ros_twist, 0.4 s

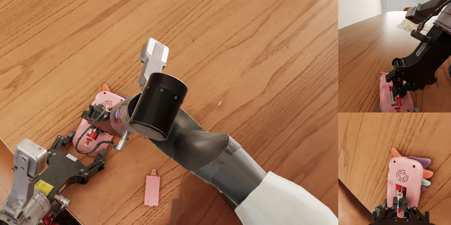R 401 222 41, 15 49 -86, -12 -85 -51, 9. L 361 243 19, 88 -30 -38, -33 -95 0, 63. Camera 109 32 844, 39 8 -92, 19 -98 0

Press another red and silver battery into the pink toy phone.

right_twist: {linear: {x: 0.007, y: -0.006, z: 0.018}, angular: {x: -0.03, y: 0.01, z: -0.01}}
right_gripper: {position: 0.024}
left_twist: {linear: {x: 0.000, y: 0.000, z: 0.000}, angular: {x: 0.00, y: 0.00, z: 0.00}}
left_gripper: {position: 0.053}
